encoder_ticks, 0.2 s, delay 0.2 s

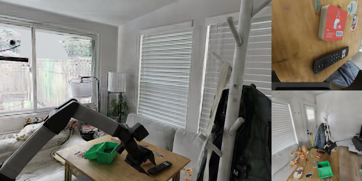R joints -17 132 102 -24 -10 -103, 566 -180 42, 61 1 -79, 79 0 61, 54. Camera -14 -719 502, 65 75 -12, 76 -65 5
1860,3548,3213,1772,1931,872,54

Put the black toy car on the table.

1858,3547,3215,1772,1919,864,55
